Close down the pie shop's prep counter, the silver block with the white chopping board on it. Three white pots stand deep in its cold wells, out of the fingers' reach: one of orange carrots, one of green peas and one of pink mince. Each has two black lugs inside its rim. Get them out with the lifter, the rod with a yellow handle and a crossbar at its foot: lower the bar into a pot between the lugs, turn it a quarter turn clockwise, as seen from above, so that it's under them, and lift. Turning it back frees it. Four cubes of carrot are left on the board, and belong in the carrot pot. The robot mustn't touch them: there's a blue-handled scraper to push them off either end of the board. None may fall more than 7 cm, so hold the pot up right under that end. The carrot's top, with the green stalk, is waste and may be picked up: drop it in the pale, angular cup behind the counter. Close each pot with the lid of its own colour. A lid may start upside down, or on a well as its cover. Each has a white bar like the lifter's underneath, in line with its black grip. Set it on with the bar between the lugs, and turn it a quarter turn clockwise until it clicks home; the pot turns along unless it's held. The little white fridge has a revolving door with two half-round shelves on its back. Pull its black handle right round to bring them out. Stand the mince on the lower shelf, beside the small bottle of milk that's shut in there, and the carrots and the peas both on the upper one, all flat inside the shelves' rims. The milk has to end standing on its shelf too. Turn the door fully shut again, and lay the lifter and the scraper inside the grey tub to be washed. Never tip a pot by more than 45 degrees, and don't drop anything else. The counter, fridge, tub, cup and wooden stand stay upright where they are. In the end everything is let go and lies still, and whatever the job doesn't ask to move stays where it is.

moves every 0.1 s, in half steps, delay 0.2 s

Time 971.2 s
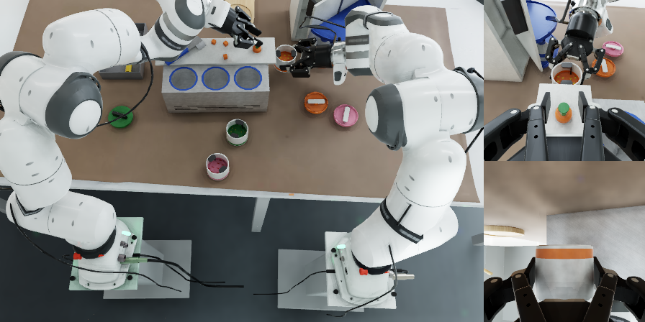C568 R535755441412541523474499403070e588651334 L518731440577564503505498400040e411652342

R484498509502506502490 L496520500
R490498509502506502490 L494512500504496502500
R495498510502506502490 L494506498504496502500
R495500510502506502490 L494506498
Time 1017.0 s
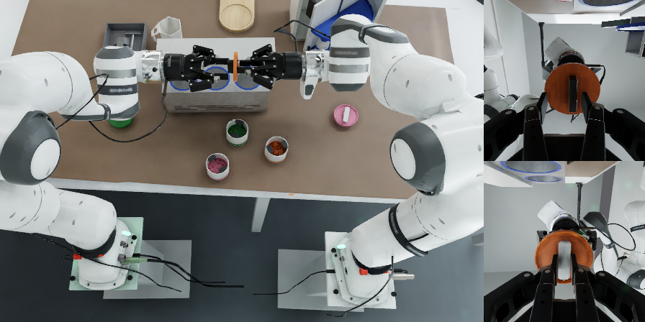C568 R500713402400500499501500400019e592640311 L495712400600498496504501600048e399640312

L521510525
L521510525
L519510521
L513508515496500500460
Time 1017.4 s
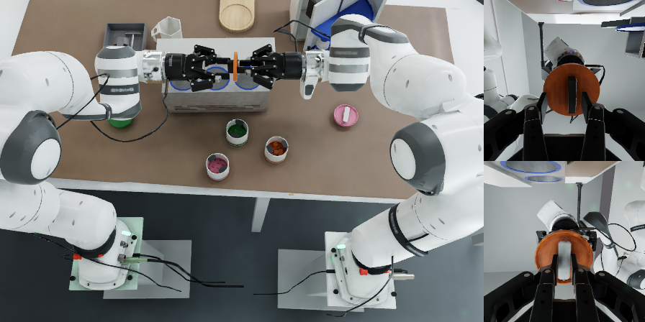C568 R500713402400500499501500400019e592640311 L496712400600498496504501600048e399640313

L505504510498500500460
L498500504500500500460
R496498496 L498496498500500500469
R494498494 L500494496502500500485
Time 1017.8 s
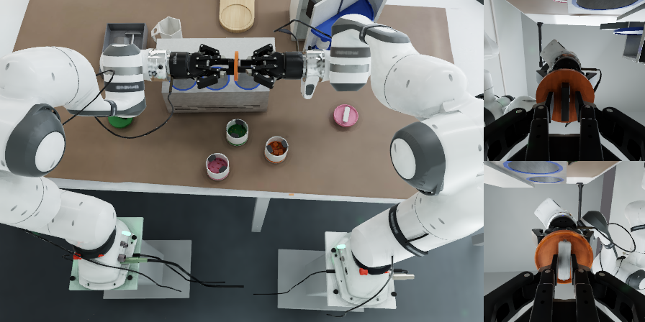C568 R500713403400501500500500400019e592640311 L498714403600498497503504600024e400641316

R494498494 L500494494502500500490
R494498494 L500494494502500500490
R494498494 L500494494502500500490
R494498494 L500494494
R494498494 L500494494
R494500494 L500494494
R494500494 L500496494
R496500494 L500496494
R496502494 L500498494
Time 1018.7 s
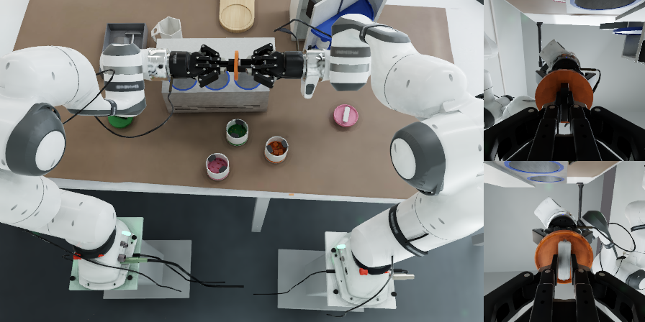C568 R500713403400500500500500400019e592640311 L498714403600498497503503600011e400641317

R496502494 L500498494
R496504496 L502500496
R498504496
R498504498
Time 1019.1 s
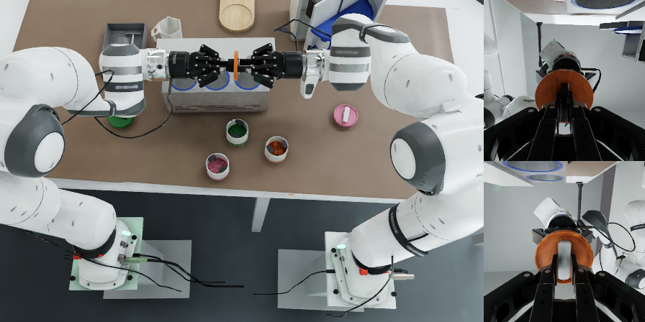C568 R500712403400500499501500400019e592640311 L497714403600498497503503600011e400640316

R500504498
R500504498
R500504498
R500504498
R500504498
R500504498
R500504498
R500504498500498500519
R500504498500498500519
R500504498500498500519
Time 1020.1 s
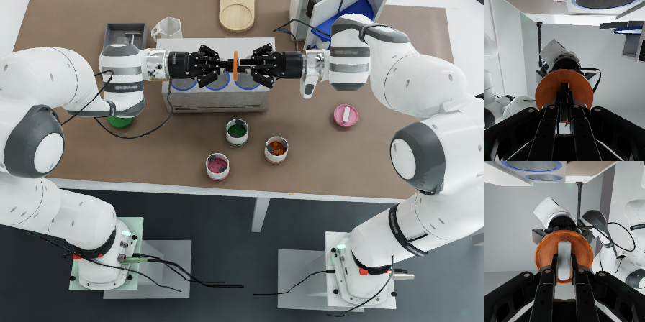C568 R500712403400500499501500400019e592640311 L497714403600498497503503600011e400640316

R502506502500500500512
R506506508 L504500498
R506506508 L504500498
R506506508 L504500498
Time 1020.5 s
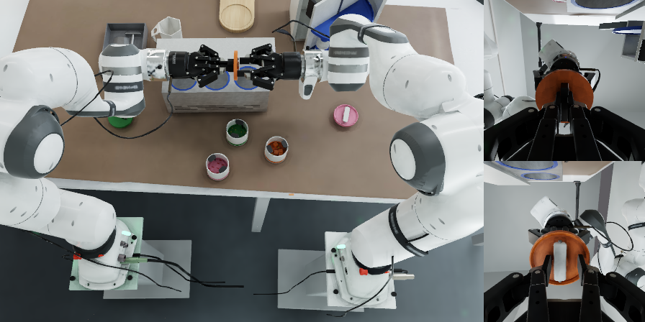C568 R499712402400499498502500400038e592640311 L497713403600498497503503600011e400640315

R506506508
R506504508
R504502506
R504500506
R518498505 L492502498502500502490
R532498504 L486502499
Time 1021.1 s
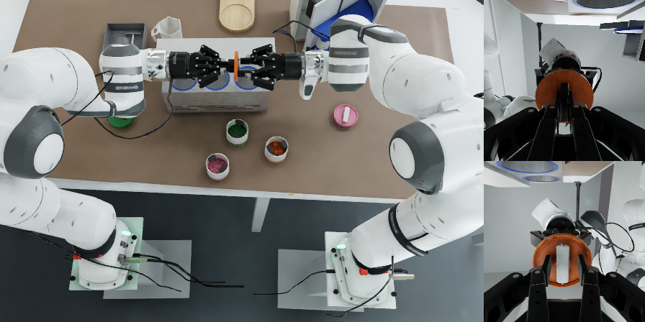C568 R499713402400500498502499400038e592641312 L498713402600498497503503600011e400640315

R562512493502498496540 L473508485515502517490
R587526481502496492540 L459512476526502533490
R608562454503492484540 L454524457543506554490
R616590429505488478536 L453526441554508569490
R613608408507486476524 L458534426562514577490
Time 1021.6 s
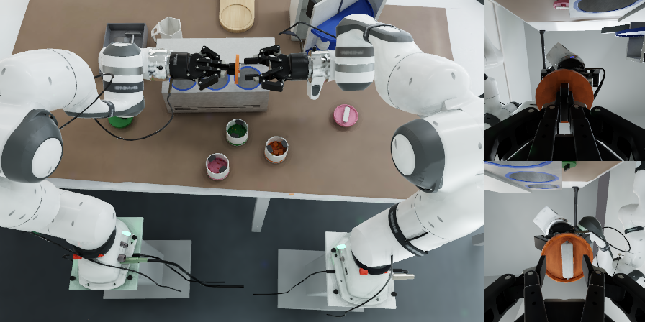C568 R506717401400504496504499400057e593641312 L498715400600507494506496600011e400640312

R604612396507484474511 L462540422565518581490
R602616390506482472500 L464550424561522583490
R602620386508482469500 L466558430557526583490
R598620392510482469500 L470564438553532581490
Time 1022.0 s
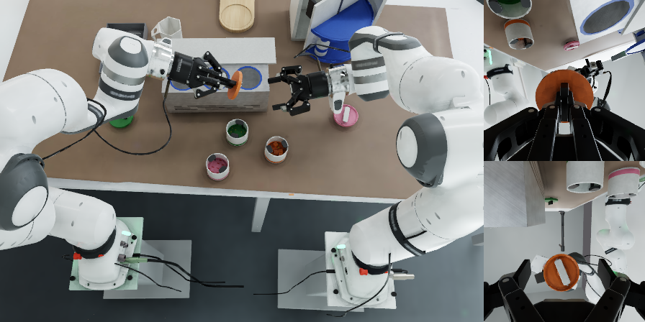C568 R522735390403519487514499401087e595641312 L496719389589545492524469592011e398639295

R592618397510484469500 L473566443549536581490
R565602414509488477500 L477570449543542582490
R540586432507492484500 L482568457539544580490
R513564453505496490500 L488564469530544574490
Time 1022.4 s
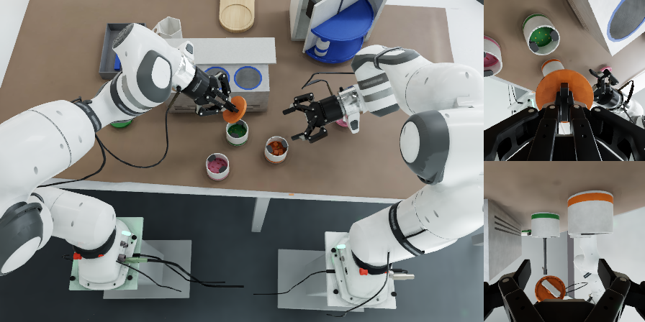C568 R535752376408533477524499403087e597641312 L496727377565576493553461576011e398641282

R498548468504496494500 L493562478524542573490
R495530480504498496500 L495560488514538563490
R495518488 L502556498507532558490
R498510494 L501544512502522542490
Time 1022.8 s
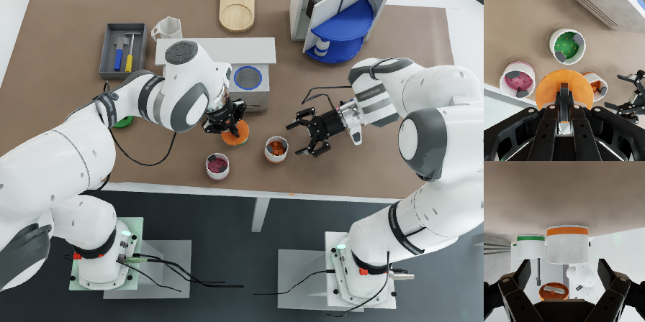C568 R538764368412539474527498404087e597641314 L498738364524597499586479547011e403642280

R500504496 L497534520498514530490
R500504498 L490520529497504518490
R500502496 L482512533497498512490
L478506535499496510490
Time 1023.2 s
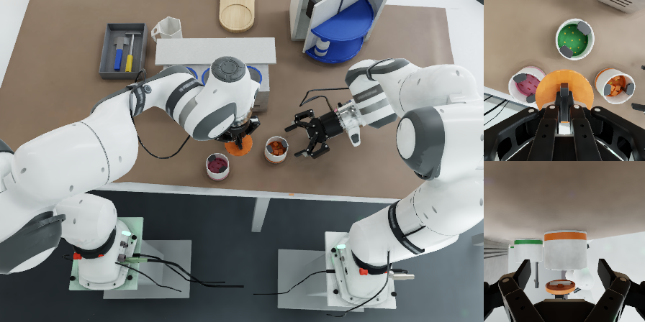C568 R538765367412540474528498404087e596641315 L500744360505600501595495532011e408642287

R498496498 L476502533500494508490
R498494500 L476502531500494508490
R498494500 L476502531500494508490
R498492500 L481502527500494506490
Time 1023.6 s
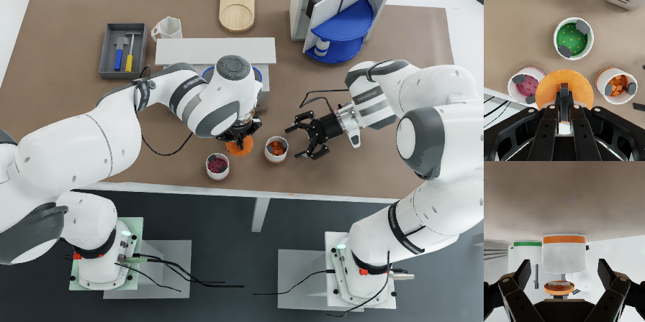C568 R538766367412540474528499404087e596641315 L501744360503600499595497531011e409641290

R500494500 L491502517498496504490
R500494500 L498504506
R500496500
hold
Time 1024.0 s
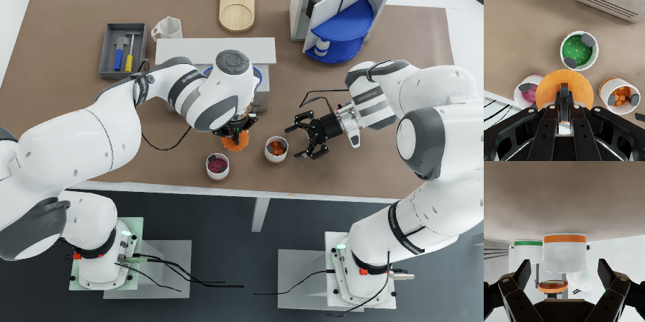C568 R538766367412540475527500404087e596641314 L498744364500600500594500533011e410641291

hold
hold
hold
hold
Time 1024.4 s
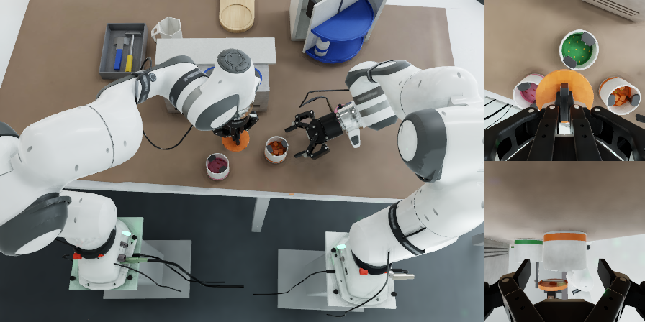C568 R538765367412540475527500404087e596641314 L498745364500600499594501534011e410641293

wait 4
R496502498 L509498510504500500490
R492506498 L521498519506500502490
R482512493 L550502529508500502490
R471520490 L576506536508500502490
R475518489 L576510528
R473522489 L589518521500500496490
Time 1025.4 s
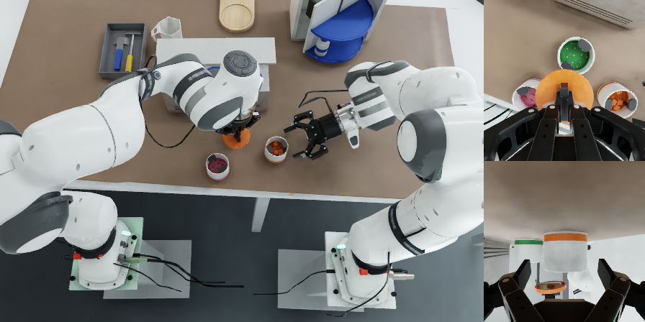C568 R537766367412540476526500404087e596641314 L500744367496600505594502534011e411641295

R471524492 L597522517502500496490
R476524493 L593522509
R476526493 L602526490498500494490
R478526495 L595530479498500496490
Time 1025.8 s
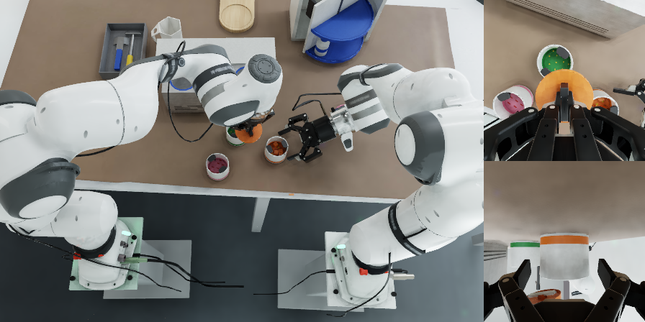C568 R532767365412541476526499403087e595641314 L509745371494599512594502534011e413642309

R478526497 L589530471498500500490
R484524497 L568526470
R488522499 L555528473496502500490
R492520500 L541528480
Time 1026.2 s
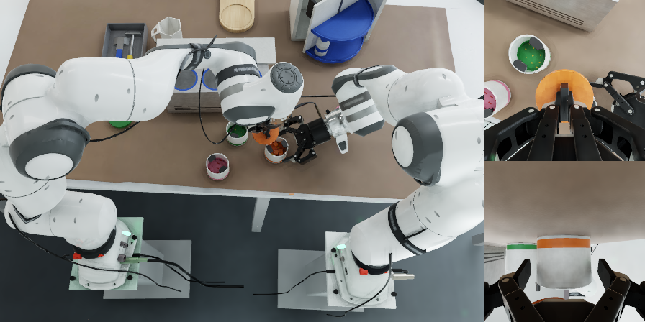C568 R529768364412541476526499403087e594641314 L520747371495599515594499535011e415645324

R494520500 L533528482500500502490
R494520500 L529526482
R494520500 L527522482
R494518502 L523524485
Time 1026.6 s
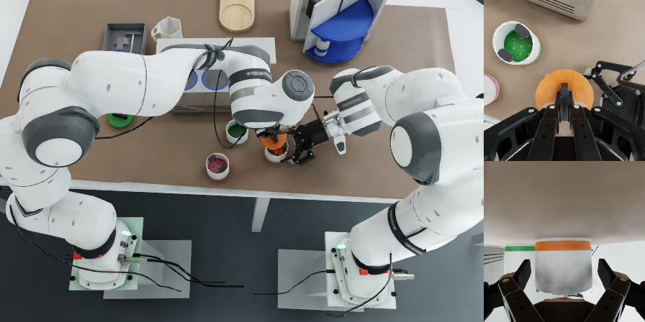C568 R528769363412541476526499403087e593641314 L527750368495599516594500535011e419648331

R496518502 L517526489
R496516502 L514522491
R496516502 L512518491
R496516502 L514512491
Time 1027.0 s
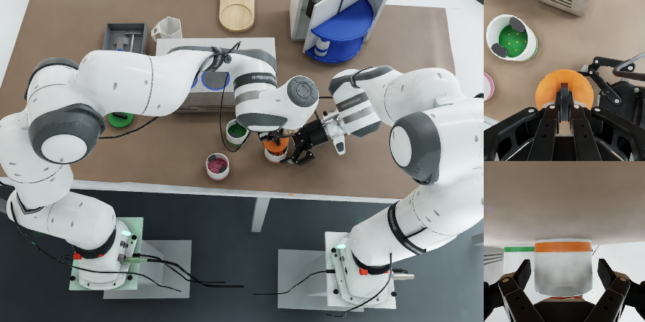C568 R527769363412541476526499403087e593641315 L528753367494598516594500535011e421650333

R498516502 L513508489
R498512504 L513508489
R498506508 L513508489
R496500508 L512508491
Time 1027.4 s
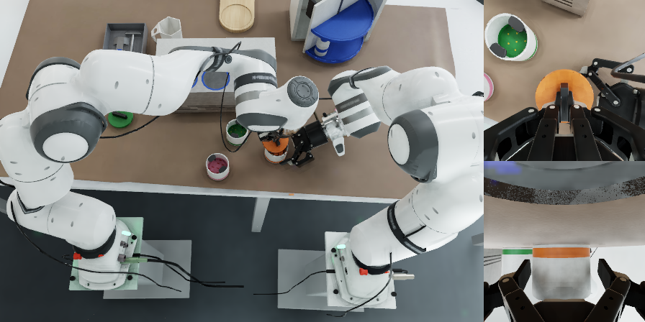C568 R527771363412541476527500404087e592642316 L528753367494599516594500535011e421650333

R498496506500498500460 L508508496
R498494500500498500460 L504504500
R500494498500500500460
R502496496498500500460
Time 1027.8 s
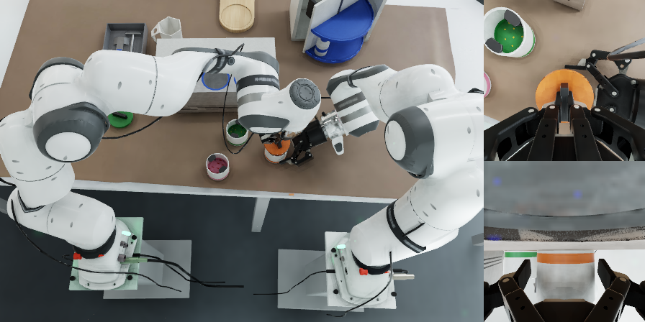C568 R527772364412541475527500404079e592643318 L530754366494599515594501535011e422651334

R502496496498500500460
R502496496498500500460
R502496496498500500460
R502496496
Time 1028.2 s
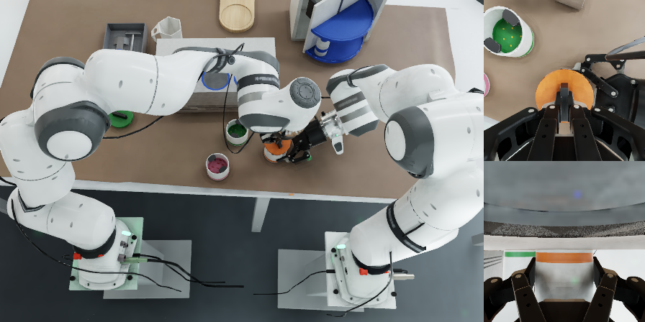C568 R527772364412541475527500404070e592643318 L530755366494599515594501535011e422651334

R502496496
R502496496
R502496496
R502498496
R502502496
R502504498
R502506498
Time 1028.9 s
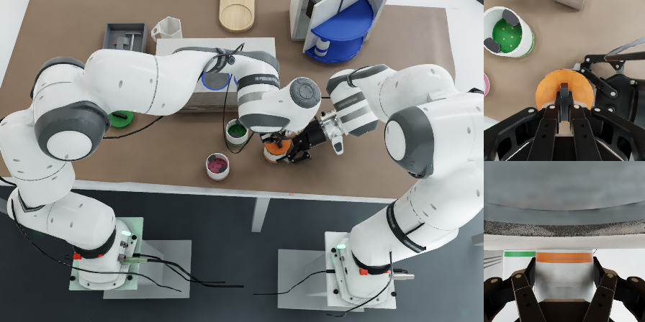C568 R527772364412541475527499404070e592643318 L530755366494599515594501535011e422651334

R502506500
R502506500
R502506500
R502506500
R502506500
R502506500
R502506500
R502506500
R502506500
R502506500
R502506500
R502506500
R502506500
R502506500 L498506500
R502506500 L498508500
R502506500 L498514500
R502506500 L498520502
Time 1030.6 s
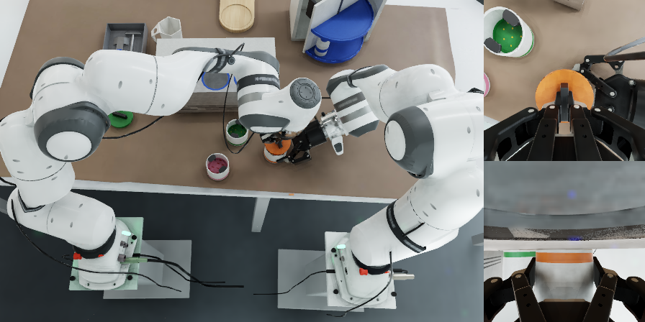C568 R527772364412540475527499404070e592643318 L530754366494599515594501535011e422651334

R502506500 L498528502
R502506500 L500532504
R502506500 L502530502
R502506500 L506528498
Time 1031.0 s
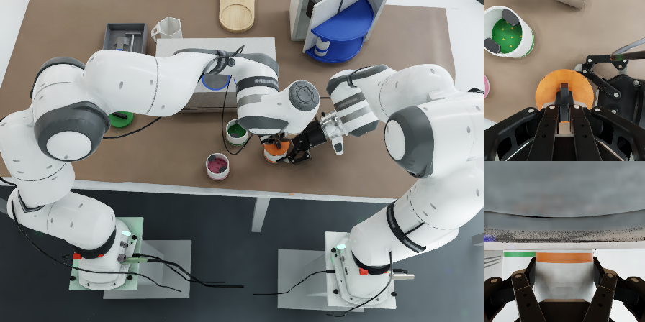C568 R527772364412540475527499404070e592643318 L529756366494599516594501534011e422651334

R502506500 L510522491
R502506500 L511520487
R502506500 L513518479
R502506500 L517518473
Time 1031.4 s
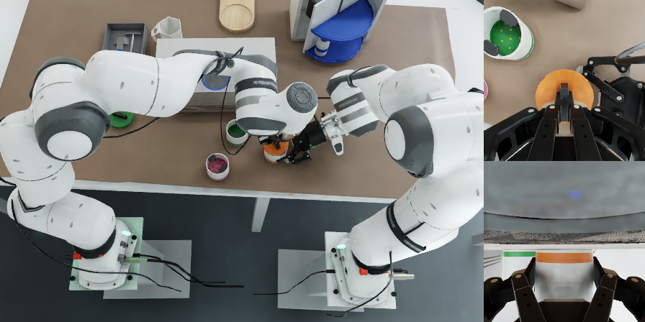C568 R527772364412540475527500404070e592643318 L529758366494598516594500533011e422651334

R502506500 L516518469494498498490
R502506500 L516520467492500498490
R502506500 L514526471484502495490
R502506500 L513532473478504493490
R502506500 L511536477474510493490
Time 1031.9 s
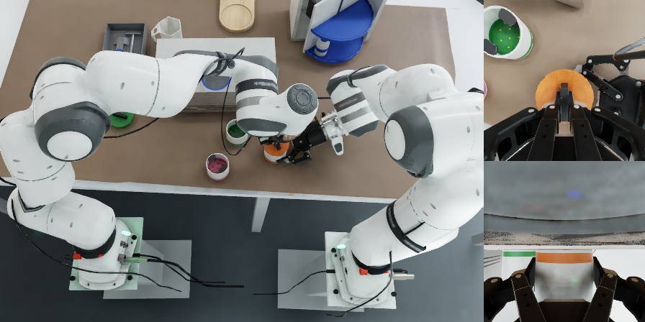C568 R527772363412540475528500404070e592643319 L529758366494598517594500533011e422651334

R502506500 L507538480470514494490
R502506500 L507538480472514496490
R502506500 L505538484474524497490
R502506500 L501538486476534499490
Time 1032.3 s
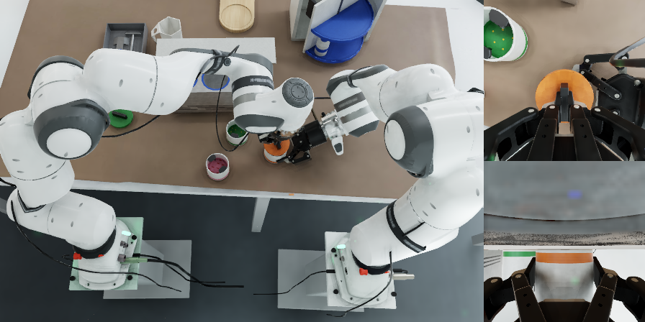C568 R527772363412540475528500404070e592643319 L530758367497599513596499529011e421651335

R502506500 L499538486478534501490
R502506500 L499538486478528501490
R502506500 L501538486480516501490
R502506500 L501538486482508501490
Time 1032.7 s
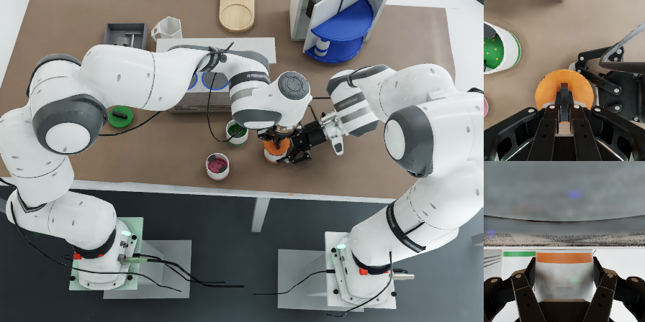C568 R527772363412540475528500404070e592643319 L530759367500600509599499514011e420652337

R502506500 L503538486482504501490
R502506500 L503538486482502501490
R502506500 L503538486482500501490
R502506500 L503538486482500501490
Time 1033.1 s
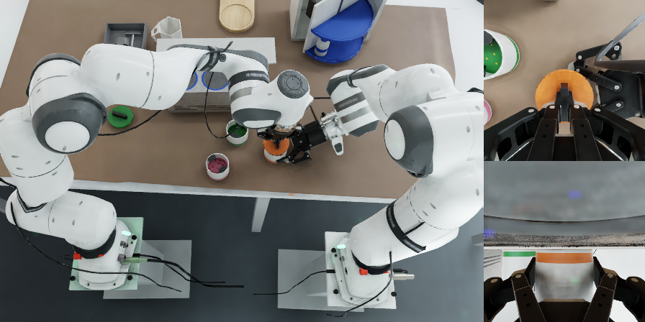C568 R527772363412540475528500404070e592643319 L530759367500600508600500507011e420652338

R502506500 L503538486482500501490
R502506500 L503538486482500501490
R502506500 L503538486482500501490
R502506500 L503538486482500501490
R502506500 L503538486482500501490
R502506500 L503538486482500501490
R502506500 L503538486482500501490
R502506500 L503534486484496501490
R502506500 L501530486486494501490
R502506500 L501520488490486501490
R502506500 L501512488494478502490
R502506500 L501500488500470504490
R502506500 L501488488506464504490
R502506500 L499478490510466505490
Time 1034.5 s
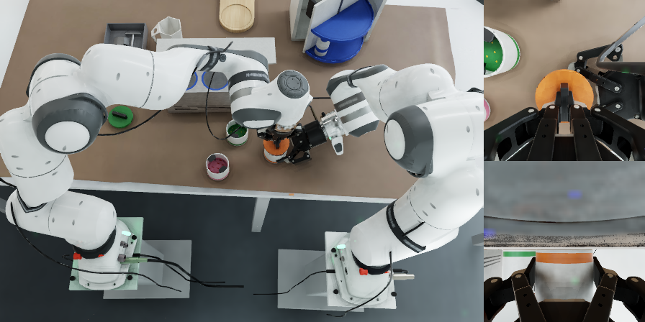C568 R527772363412540475528500404070e592643319 L530759367500600508599499512011e420652337

R502506500 L500470494512468507490
R502506500 L500468500512474507490
R502506500 L502470504510478505490
R502506500 L504480506506484504490
